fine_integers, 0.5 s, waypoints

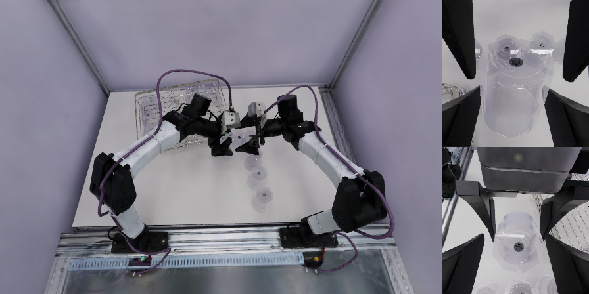R 290 -59 252, 2 98 -20, 100 -1 5, 84. L 300 -36 205, 0 -84 -55, -100 0 0, 79. Camera -156 -6 947, 51 1 -86, -3 -100 -2
29004,-5915,25200,-13485,-13878,-11543,8448,30014,-3568,20543,16262,-16200,8753,7906

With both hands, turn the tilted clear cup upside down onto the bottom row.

29379,-5842,24483,-13808,-13892,-11860,8370,30016,-3573,20548,16250,-16213,8763,3927
